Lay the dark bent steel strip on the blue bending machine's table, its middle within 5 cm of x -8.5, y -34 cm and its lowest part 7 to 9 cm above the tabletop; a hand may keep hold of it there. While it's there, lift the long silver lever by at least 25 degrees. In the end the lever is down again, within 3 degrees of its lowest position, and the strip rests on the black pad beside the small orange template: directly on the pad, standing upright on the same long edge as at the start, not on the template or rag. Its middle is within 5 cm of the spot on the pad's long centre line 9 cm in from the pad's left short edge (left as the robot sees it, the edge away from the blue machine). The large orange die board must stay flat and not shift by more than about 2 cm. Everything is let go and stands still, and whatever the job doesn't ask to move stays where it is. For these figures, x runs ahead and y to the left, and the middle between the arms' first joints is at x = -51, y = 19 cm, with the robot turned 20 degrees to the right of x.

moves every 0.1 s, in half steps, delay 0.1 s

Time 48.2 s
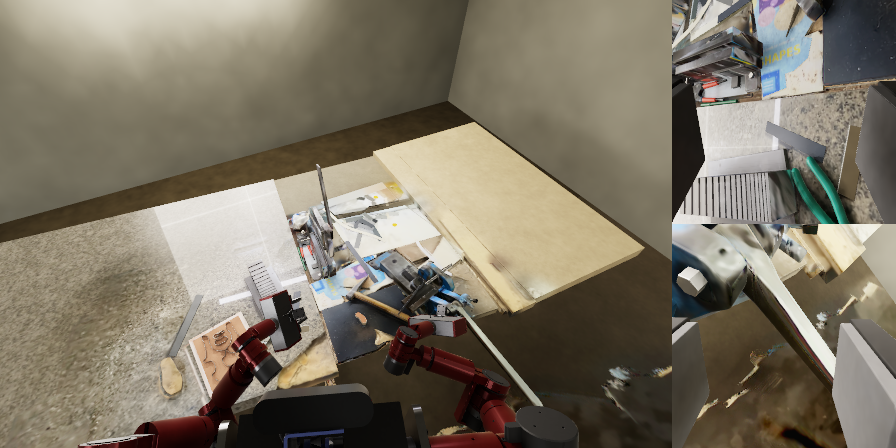C546 R582763391564561546576449461042e591747332 L461741389536566566528560425050e409750316

R462498594512520535500e450468533
R458502590512520537500e448466531
R457506583510518537500e450466527
R455510571506516534500e452466525
R452512559504514532500e457466521
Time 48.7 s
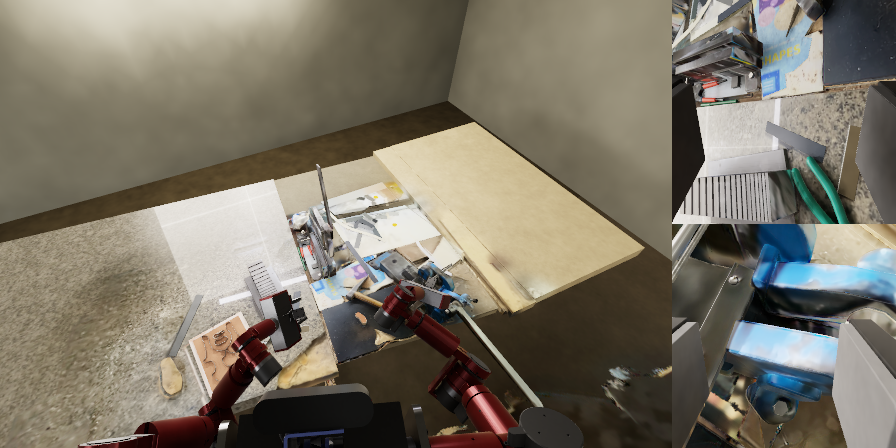C546 R572765415549576543580480443042e579739340 L461741389536566566528560425050e409750316

R451512549504512530500e461470516
R458512535502510524500e467476512
R466512524501506518500e475480508
R479506513499502510500e486488505
R492502503e494494502
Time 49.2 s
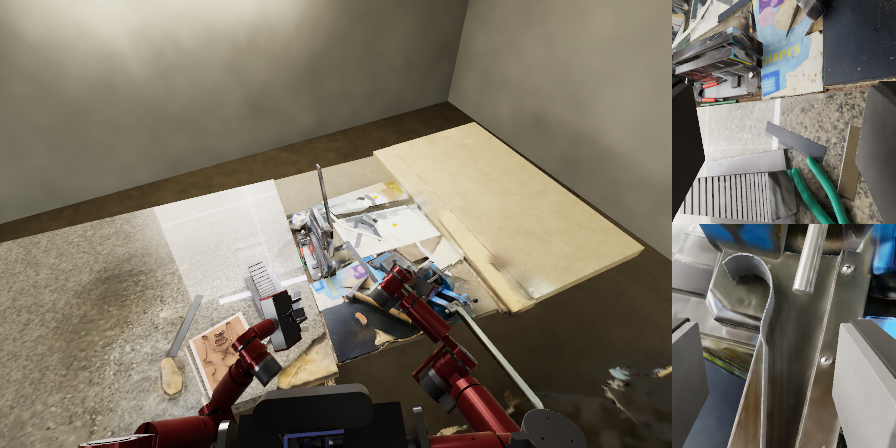C546 R562768426535584541576499435042e571733343 L461741389536566566528560425050e409750316

hold
hold
hold
hold
R494510496500500500478
R491520491498500502478
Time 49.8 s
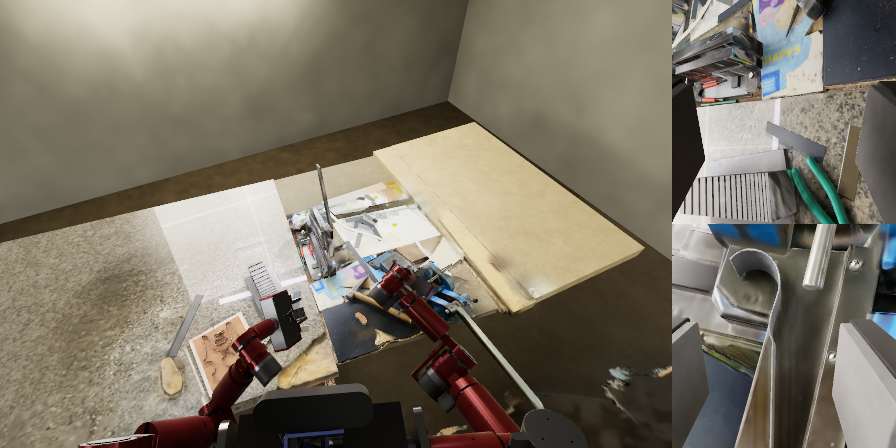C546 R561769426534585540576500435036e570732343 L461741389536566566528560425050e409750316

R491524491498500502492
R491524491498500502500
R491524489
R491524489498498502500
R494526494
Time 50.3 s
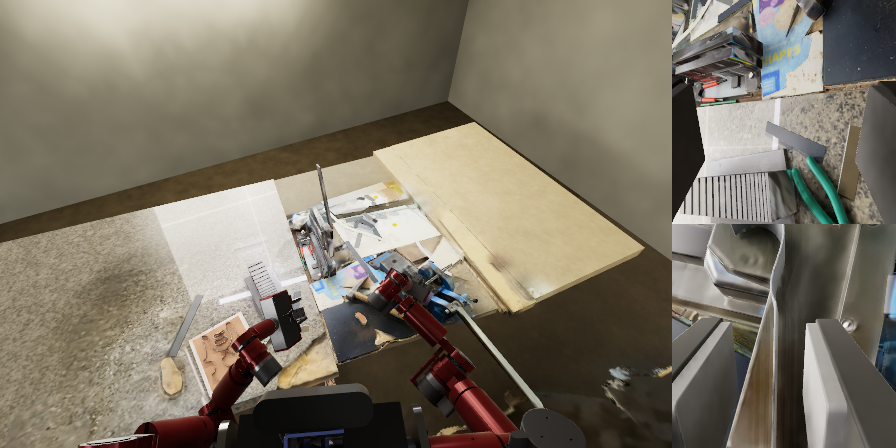C546 R558775423533586539576500436022e569735341 L461741389536566566528560425050e409750316

R500528498
R502518500
R502514500
R500516500
R500510498498502500479
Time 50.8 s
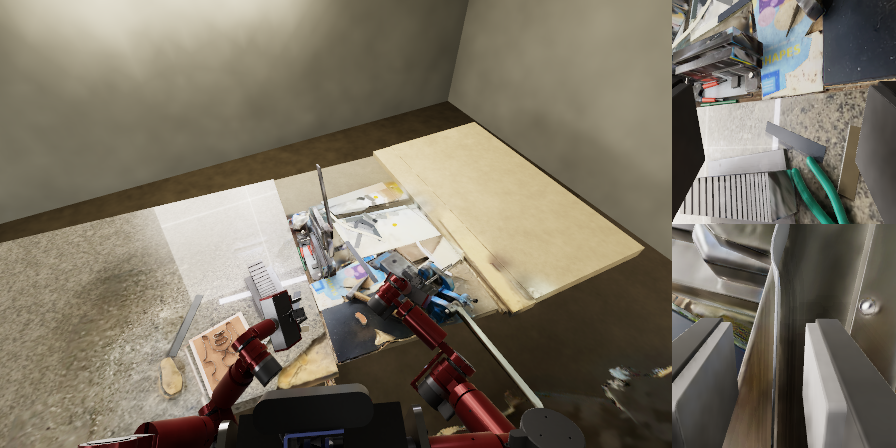C546 R558780423532586539577500436022e569737340 L461741389536566566528560425050e409750316

R500504498498502500479
R500500500500500500494
hold
hold
hold
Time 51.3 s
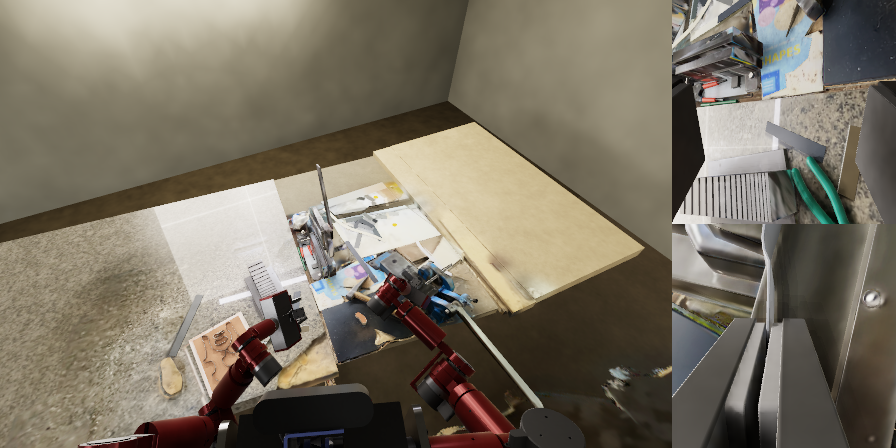C546 R558781423532587538577500436002e569737340 L461741389536566566528560425050e409750316

R502472500
R502444500
R458434491502482500499
R419438479502466498499
R406442472500462498499
R406444472500460498499
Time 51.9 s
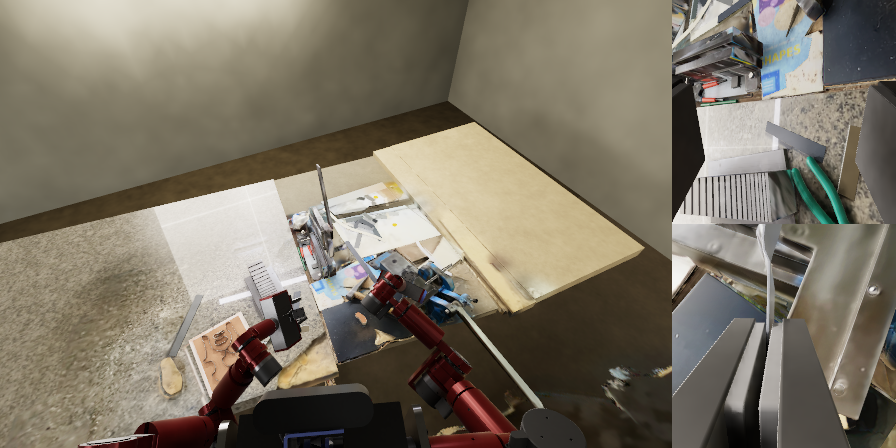C546 R548767419527586543586498449002e566734341 L461741389536566566528560425050e409750316

R406442472500460500499e458488491
R408442472500462500499e454482493
R404442472500462500499
R406440472500462498499
R445464484502478498499
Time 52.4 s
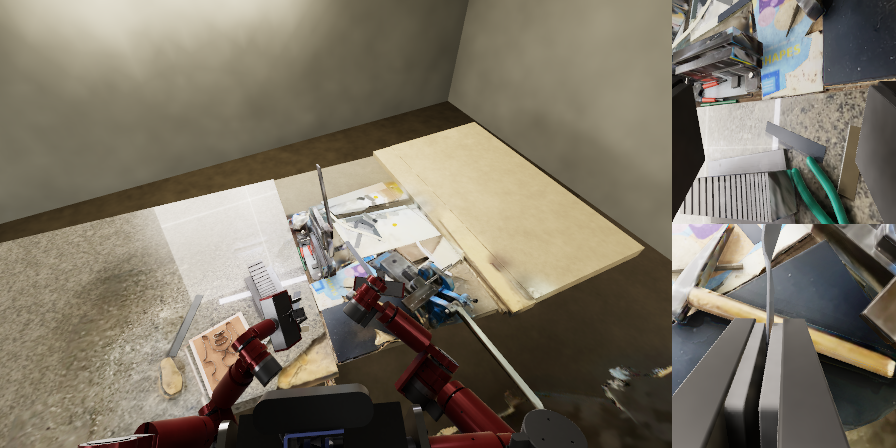C546 R521750411510586549599496487002e556730340 L461741389536566566528560425050e409750316

R484488497
hold
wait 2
R494512502500496500499e502504498
R480542505500488498499e505518490
R464584506500478496499e509536481
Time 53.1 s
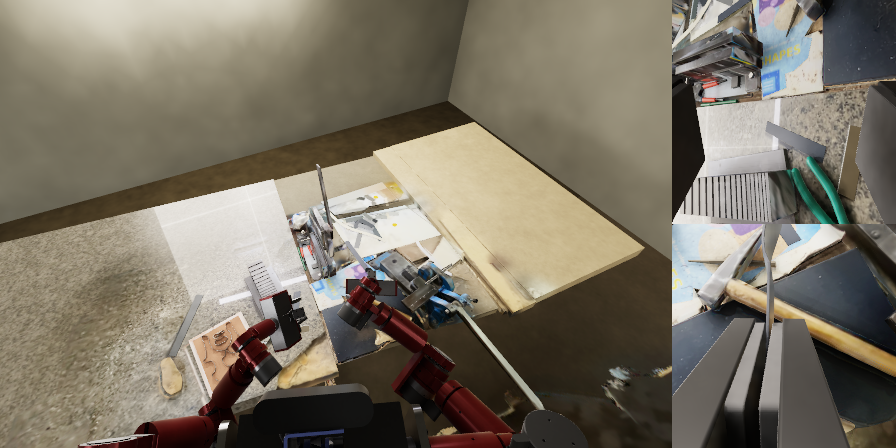C546 R517751411507586551600496492002e554729339 L461741389536566566528560425050e409750316

R452618497498468496499e514550471
R447640485498464496499e516556465
R444646470498464498499e517556461
R450636461496466498499e515548461
R463612460496472498499e510538467
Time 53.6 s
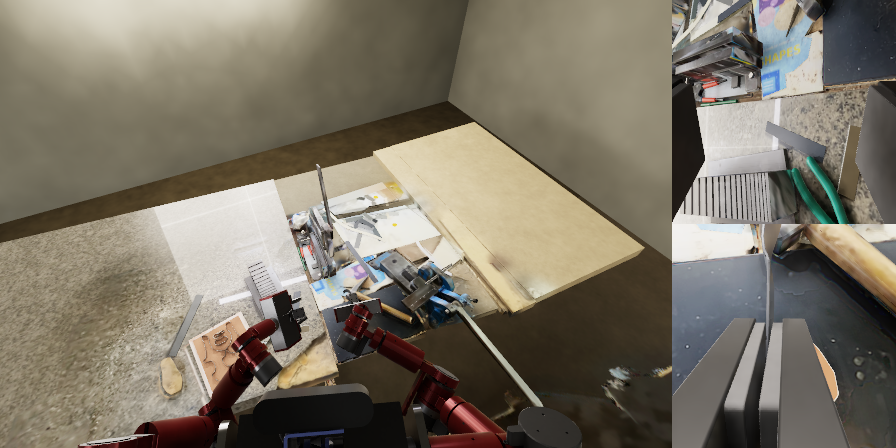C546 R502783408492585551597495523002e558741332 L461741389536566566528560425050e409750316

R480572471496484500499e507524478
R495530486e503508492
R500506498
R500500500
hold
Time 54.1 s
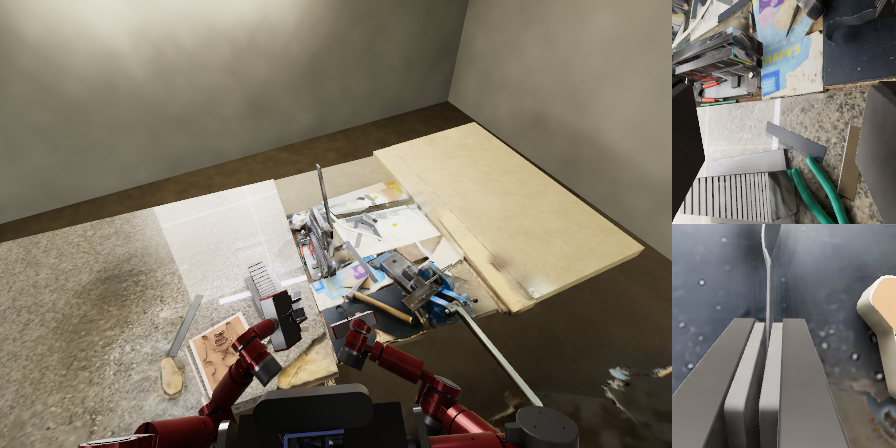C546 R498795403488586549594495533002e559745327 L461741389536566566528560425050e409750316

hold
R500502500
R502504500
R502506500
R500506500
R500504500502500498499
hold
R500504500
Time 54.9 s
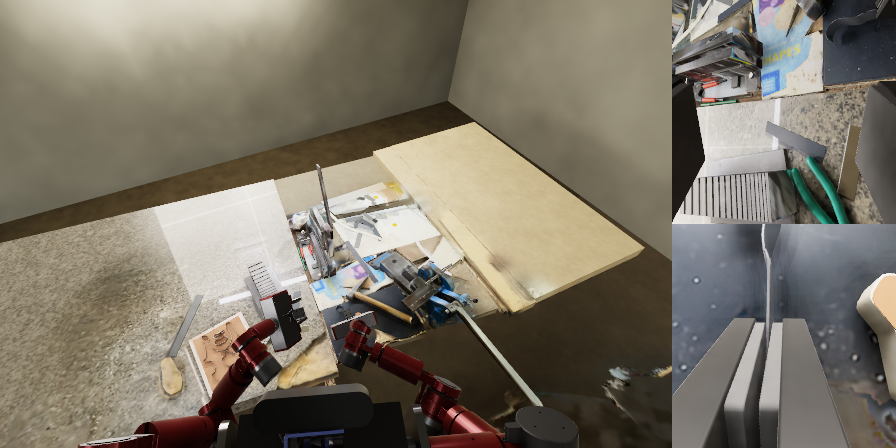C546 R498796403488586549594494533002e559746327 L461741389536566566528560425050e409750316

R500506500
R500506500
R500506500
R500504498
R500504498
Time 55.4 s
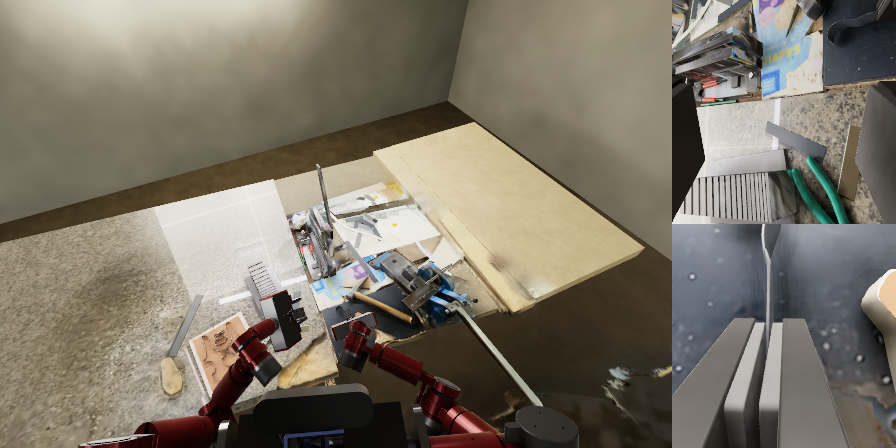C546 R498797403488586550594494533002e559746327 L461741389536566566528560425050e409750316

R500506500
R500500500
R500500500
hold
hold
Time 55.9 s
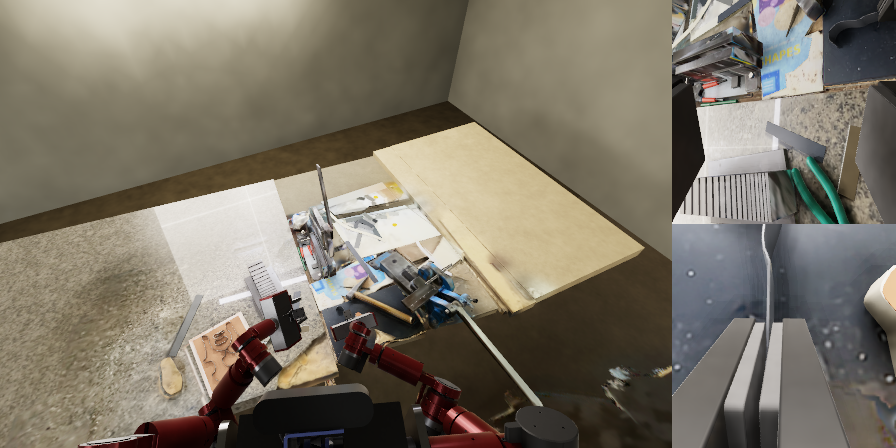C546 R498798403488586549594494533002e559746327 L461741389536566566528560425050e409750316

R500500500500500500519
R500500500500500500519
R500500500500500500509
hold
hold
hold
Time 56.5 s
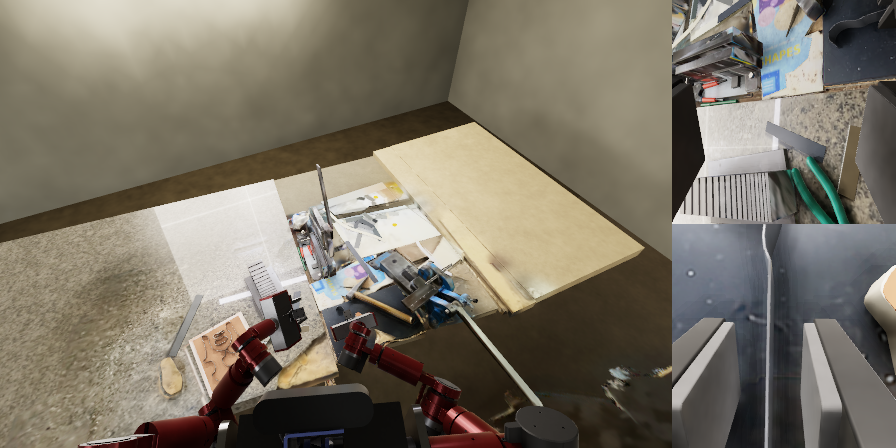C546 R498798403488586549594494533021e559746327 L461741389536566566528560425050e409750316

R500476500
R500450500
R498422498502498500530
R500404494502498500530
R500398494500500502514
R500398494
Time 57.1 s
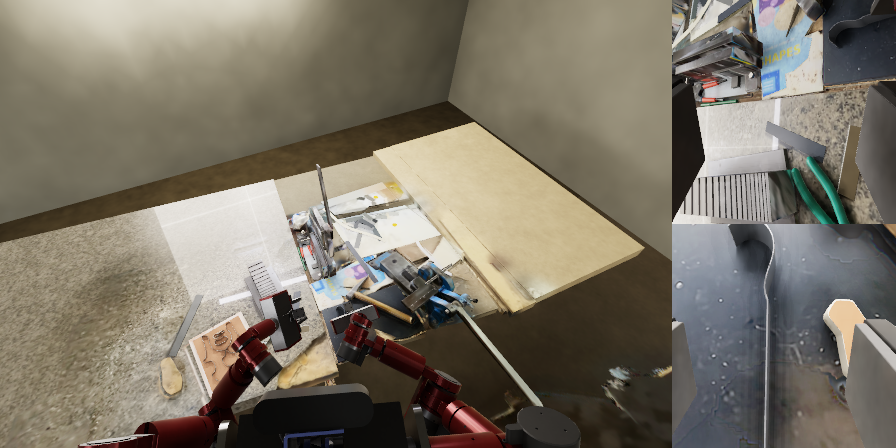C546 R499780402489586549594493533051e559743330 L461741389536566566528560425050e409750316

R498440498
R496482502
hold
hold
hold
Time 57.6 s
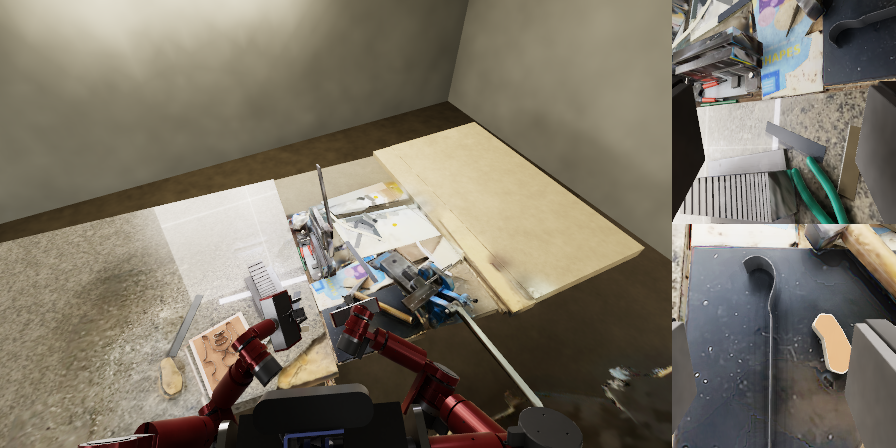C546 R499770402488586549594494533051e558739333 L461741389536566566528560425050e409750316

hold
hold
hold
hold
hold
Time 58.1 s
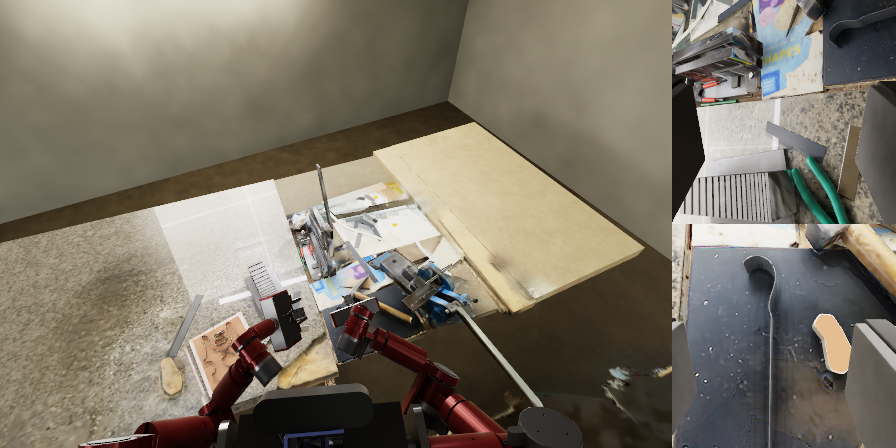C546 R499770402488586549594494533051e558739333 L461741389536566566528560425050e409750316

hold
hold
hold
hold
hold
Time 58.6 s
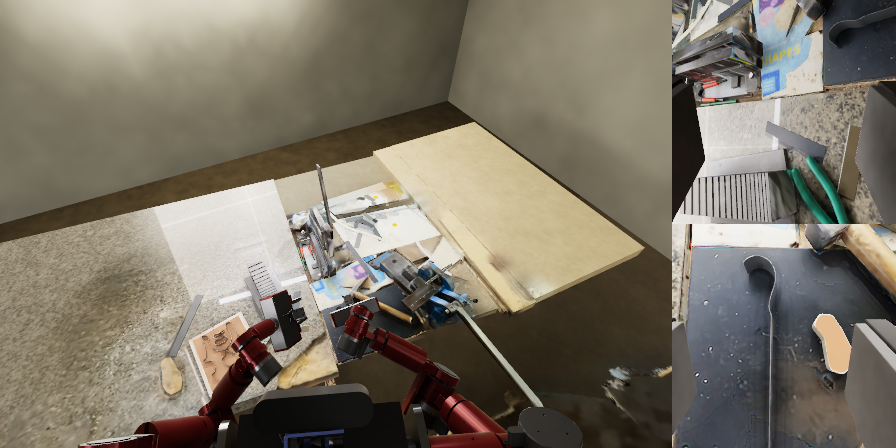C546 R499770402488586549594494533051e558739333 L461741389536566566528560425050e409750316

done
